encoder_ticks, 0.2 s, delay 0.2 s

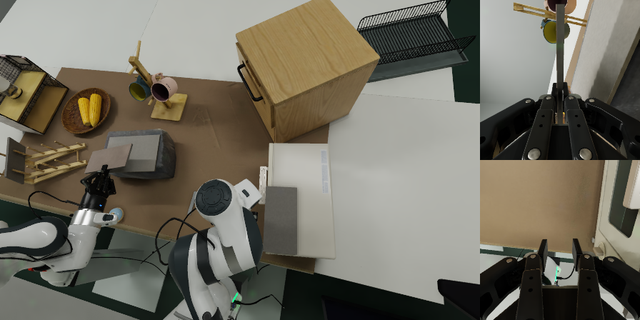R joints 52 -72 -47 -149 -42 85 24, 298 -456 184, -2 2 -100, 11 -99 -2, 34. L joints -60 -14 -12 -149 87 106 -56, 378 69 203, 96 21 -17, -12 -22 -97, 9. Camera 255 -583 921, 30 20 -93, 20 -97 -15
2634,1224,1512,357,1569,3010,2325,34,1365,1894,1913,347,3043,3256,1411,9

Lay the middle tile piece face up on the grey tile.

2675,1283,1545,316,1604,3090,2439,34,1350,2034,1879,406,3098,3144,1413,0
